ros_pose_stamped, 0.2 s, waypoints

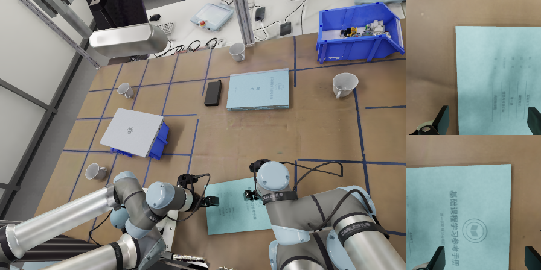R 131 -133 78, -4 15 -99, 24 -96 -16, 88. L 77 87 76, 4 -16 -99, 23 -96 17, 87. Camera 4 -215 927, 39 37 -84, 15 -93 -34
right_pose: {position: {x: 0.1307, y: -0.1335, z: 0.0776}, orientation: {x: -0.989, y: -0.121, z: 0.010, w: 0.079}}
right_gripper: {position: 0.0876}
left_pose: {position: {x: 0.0769, y: 0.0871, z: 0.0759}, orientation: {x: 0.989, y: 0.120, z: 0.012, w: 0.082}}
left_gripper: {position: 0.0874}

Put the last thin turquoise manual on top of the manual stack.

right_pose: {position: {x: 0.1299, y: -0.1345, z: 0.0547}, orientation: {x: -0.989, y: -0.121, z: 0.010, w: 0.079}}
left_pose: {position: {x: 0.0767, y: 0.0869, z: 0.0521}, orientation: {x: 0.989, y: 0.120, z: 0.012, w: 0.081}}
